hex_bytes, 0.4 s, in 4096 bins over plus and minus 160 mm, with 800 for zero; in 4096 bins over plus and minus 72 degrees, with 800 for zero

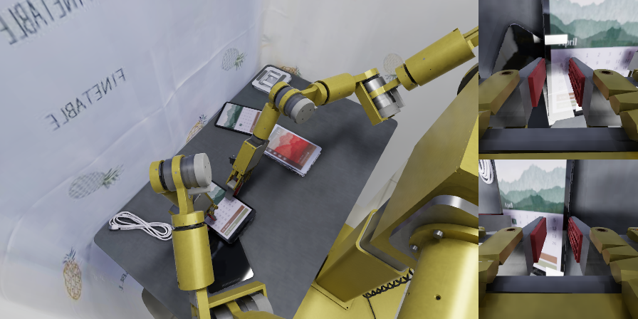R -25 832 415, -37 84 -39, 49 53 69, 26. L -93 830 318, 17 98 11, 58 -19 79, 26. Camera 876, 0 84 54, 100 0 0

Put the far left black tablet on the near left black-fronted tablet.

7D47DD8168157FB801B607D97CE803800800800B5D
